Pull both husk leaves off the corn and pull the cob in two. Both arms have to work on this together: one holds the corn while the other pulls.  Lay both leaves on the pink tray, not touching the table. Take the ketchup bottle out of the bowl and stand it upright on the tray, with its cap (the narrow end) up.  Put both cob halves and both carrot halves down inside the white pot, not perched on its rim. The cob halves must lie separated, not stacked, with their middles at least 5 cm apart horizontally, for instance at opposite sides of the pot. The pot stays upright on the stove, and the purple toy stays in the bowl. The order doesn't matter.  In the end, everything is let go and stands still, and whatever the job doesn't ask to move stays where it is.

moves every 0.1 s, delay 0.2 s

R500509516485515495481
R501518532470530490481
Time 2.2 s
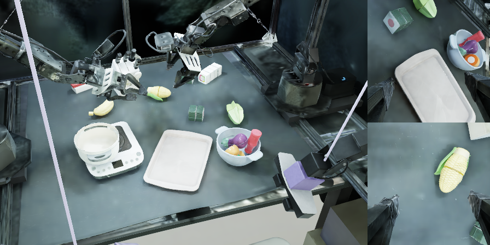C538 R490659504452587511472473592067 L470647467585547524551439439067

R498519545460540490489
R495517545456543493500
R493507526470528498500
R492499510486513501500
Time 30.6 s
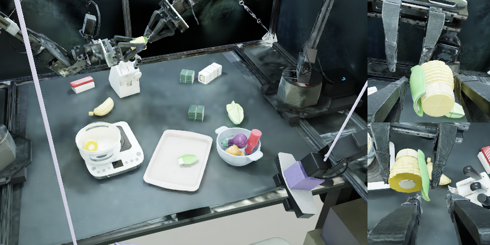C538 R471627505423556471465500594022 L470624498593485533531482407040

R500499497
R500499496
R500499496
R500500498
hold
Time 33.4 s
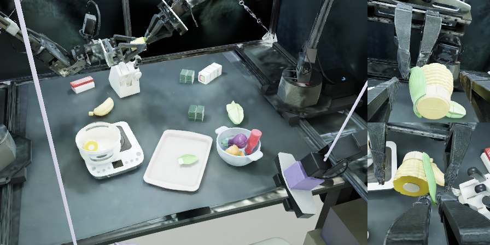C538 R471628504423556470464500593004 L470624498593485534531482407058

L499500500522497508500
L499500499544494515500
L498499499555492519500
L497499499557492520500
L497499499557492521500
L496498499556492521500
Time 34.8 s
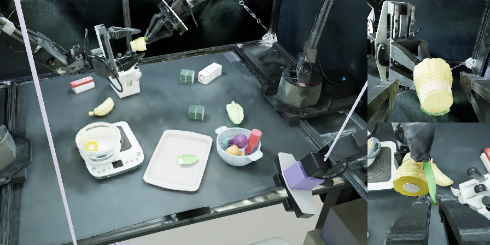C538 R471628504423556470464500593004 L470624496594489532514599491058

hold
hold
hold
hold
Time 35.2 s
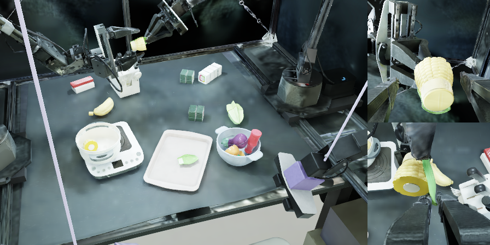C538 R471628504423556470464500593004 L469624496594489533515599491058

hold
L501499498505500498500
L502499495509500497500
L502501495507500498500
L502504497
L501504499
L501504501
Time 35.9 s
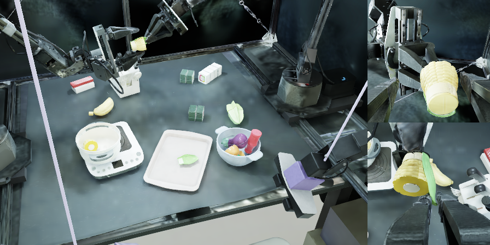C538 R471628504423556470464500593004 L469623495593484532518598499058

L501505501
L501504501
L501503500
L501502500
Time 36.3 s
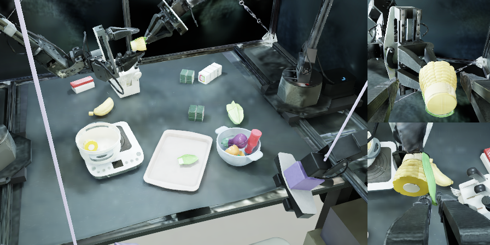C538 R471628504423556470464500593004 L469623495593484532517599499058

hold
hold
hold
hold
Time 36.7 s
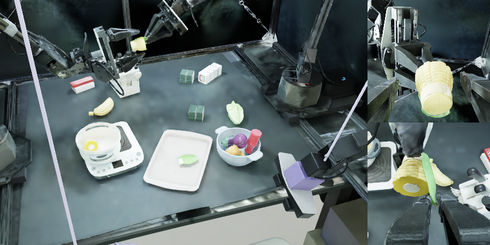C538 R471628504423556470464500593004 L469624495594484532517599499058

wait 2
L500500500500500499460
L500499499500500500460
L500499500500500500460
L499498500500500500466
L499498501500500499467
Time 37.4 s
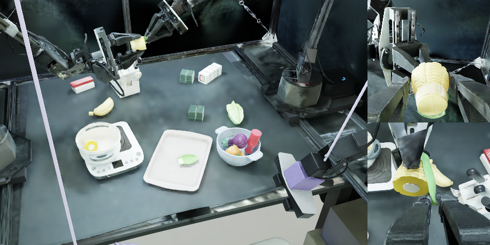C538 R471627504422556470464500593004 L470624495594484531517599499034

R500502500 L499499501500500500467
L500498500500500500467
R500501511
R499501522
R504508522499500496497 L499499501
R510516522499500492497
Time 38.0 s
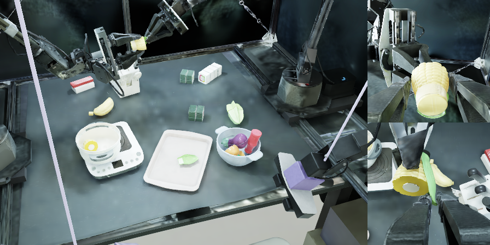C538 R471627504423556468462500593004 L470624495594485531516599499033

R518527495500498485497 L498499501
R523533464499496481497 L498499501
R526538443501493479497
R528541438504492480497
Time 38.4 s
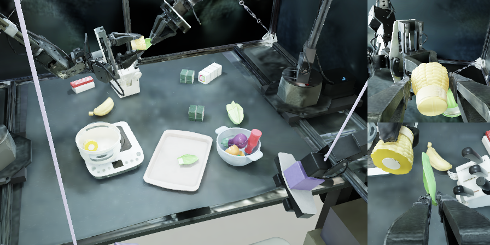C538 R476634504432566468463508593004 L470624495594484531517599499033

R530543432507490480497 L498500505
R529541438509491481497
R528540444511492484497
R527539444513492486497 L502500498
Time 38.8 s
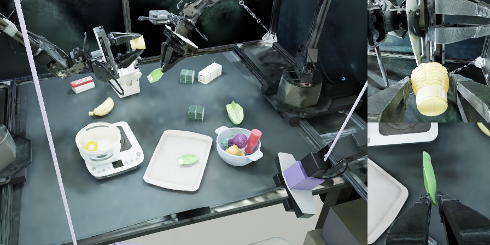C538 R486648482453582467459513590004 L469624495594484532517599498033

R526538444514492489497
R524537444515492492497 L501500498
R516539457511494497497
R510543468507495499497
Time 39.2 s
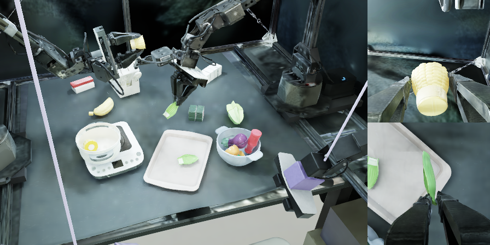C538 R496661465469592476455508589004 L469624495594484532517599498033

R503540484503498501497
R503538495
R502523499
R502511500
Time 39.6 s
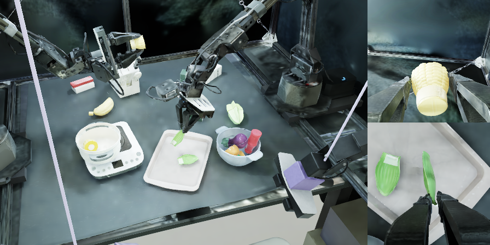C538 R499676455471594482452502587003 L469624495594484532517599499033

R502504499
R502503500
R503503499
R502503499
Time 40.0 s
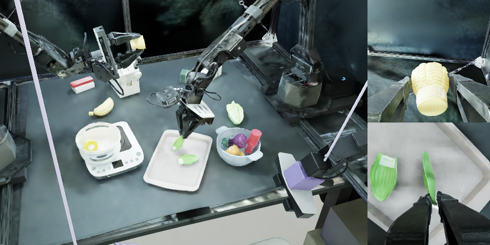C538 R499678455471594482452502587003 L469624495594484532517599499033

R502502500
hold
hold
hold
hold
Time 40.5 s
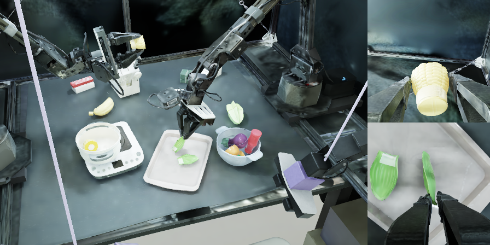C538 R500679455471594482451502587003 L469624495594484532517599499033

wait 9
R500500500500500500540
R499499500500500500540
R499500500500500500533
R500500500500500500513
hold
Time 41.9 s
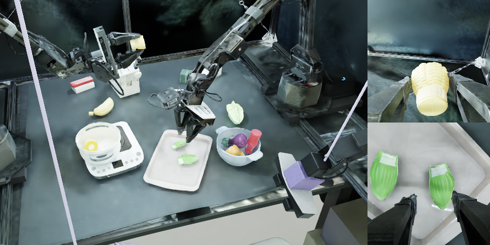C538 R500679455471594482451502587043 L469624495594484532517599499033

hold
hold
hold
R507483502500500499500 L494505488477500501490
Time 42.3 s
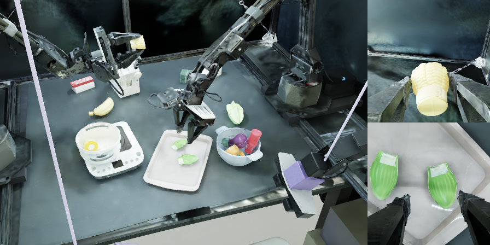C538 R500679455471594482451502587046 L469624495594484532517599499033

R515467504500501499500 L487511475453500502490
R528454498501504497500 L482514464440497501490
R539451493501507496500 L479516463437494501490
R549456488502507494500 L479518463436491501490
R553461487503508494500 L479519465437488500490
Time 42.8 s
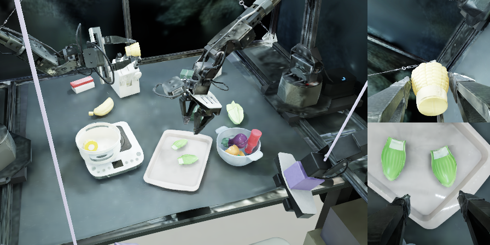C538 R507669455474595484455503589046 L466625487593503536518582446033

R558473487503509494500 L478520465438484501490
R560483486503510493500 L479520464438482501490
R562492487504509493500 L479520464437481502490
R540496493503505496500 L488512477460488502490
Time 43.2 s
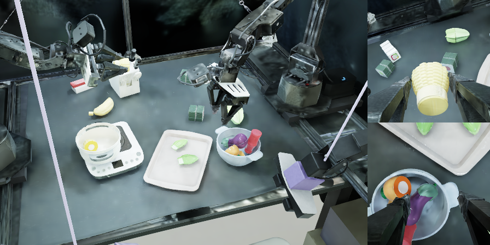C538 R529657449482598489469505595046 L458630473586535537536509407033

R518498499 L496504491484494502490
R502499503 L501500498499496501490
R522499498502505498500 L496503487481488502490
R521499497502505498500 L489508474463477506490
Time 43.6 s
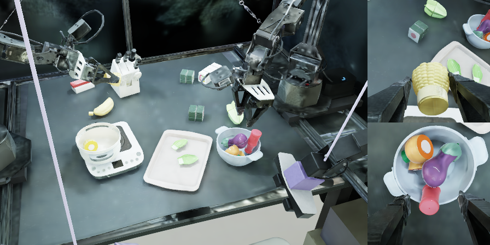C538 R540656446486599492472504596046 L454634467582548531546476415033

R515499497 L484512466451469510490
R503499501 L481512467454465514490
R499499503 L481512468456463517490
R499499503 L481513467460460521490
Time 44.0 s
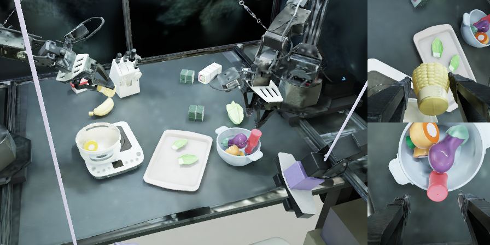C538 R546656445488599494476503597046 L449637457567570524573443462033

R499499503 L481514467464458524490
R499500502 L481514468472456528490
L481513469478455532490
L487509480488472523490
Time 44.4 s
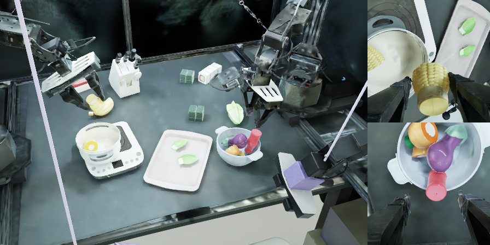C538 R546656445487599495476502597046 L443641445535593512587463534033

L495504492496490511490
L499502500500498504490
L500502502
L500502502
